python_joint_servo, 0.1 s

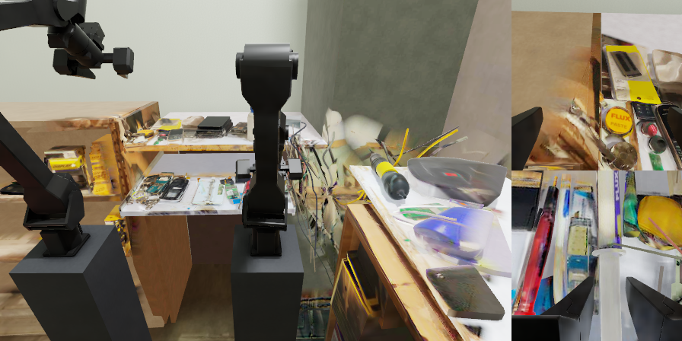R joints -6 78 23 -4 -5 -8, 279 -224 40, 52 3 -85, 6 -100 0, 18. L joints 1 69 75 -44 0 -1, 354 215 336, 79 1 -62, 3 -100 1, 86. Camera -431 -188 465, 88 0 -48, 0 -100 0
right.servo_j([-0.110, 1.368, 0.404, -0.066, -0.091, -0.139])
right.gripper.move(0.018)
left.servo_j([0.016, 1.210, 1.313, -0.765, -0.002, -0.019])
left.gripper.move(0.086)

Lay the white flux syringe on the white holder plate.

right.servo_j([0.059, 1.240, 0.423, -0.206, -0.002, 0.007])
right.gripper.move(0.010)
